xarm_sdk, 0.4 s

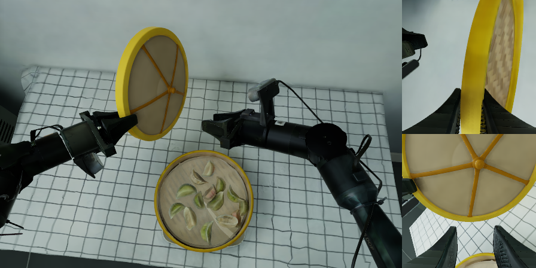R 396 -2 280, 31 86 -41, 66 -51 -55, 33. L 383 169 296, 60 -76 -26, 65 65 -38, 13. Camera 169 0 773, 38 4 -93, 9 -100 -1
right.set_servo_cartesian([396.3, -1.9, 280.1, -126.8, -46.5, 8.6])
right.set_gripper_position(280)
left.set_servo_cartesian([382.6, 169.2, 296.0, -124.2, 62.5, -172.6])
left.set_gripper_position(111)

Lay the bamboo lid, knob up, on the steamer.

right.set_servo_cartesian([418.7, 0.3, 294.6, -120.3, -51.2, 2.8])
right.set_gripper_position(288)
left.set_servo_cartesian([372.7, 153.1, 302.9, -112.4, 53.4, -160.1])
left.set_gripper_position(0)
